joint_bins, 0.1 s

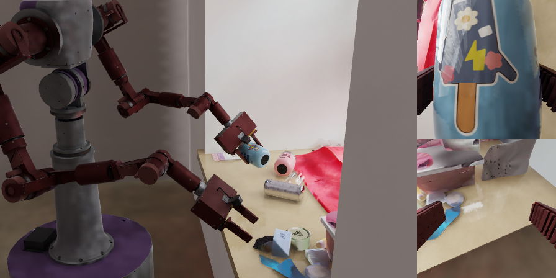R joints 118 -76 -86 -76 16 51 -6, 710 -427 228, 81 -4 -58, -4 -100 0, 92. L joints 63 87 -54 -75 10 67 11, 641 301 149, 62 9 -78, -56 -63 -53, 82. Base. Camera 828 -1587 902, -18 92 -34, 98 19 0

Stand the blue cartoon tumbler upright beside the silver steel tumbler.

128 128 128 128 128 128 128 255 128 124 140 126 131 127 144 113 128 128 128
